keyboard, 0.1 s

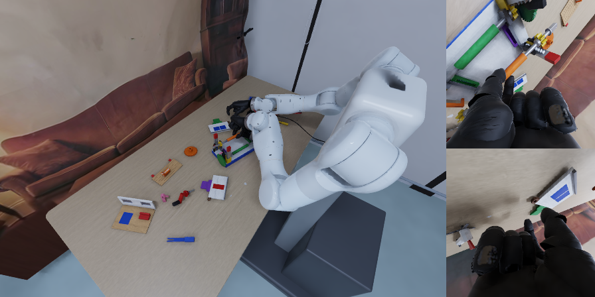R 48 799 982, -74 49 -47, 48 -11 -87, 30, tips 6 -129 190, 5 -168 192, -6 -136 119, 4 -135 105, 26 -135 103. L 70 744 754, 0 100 0, -59 0 81, 12, tips 22 141 187, 22 164 183, -2 143 106, 14 142 90, 39 133 86. Camera 843, 0 75 67, 100 0 0

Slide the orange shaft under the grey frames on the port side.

R> x1 L> f1 x12
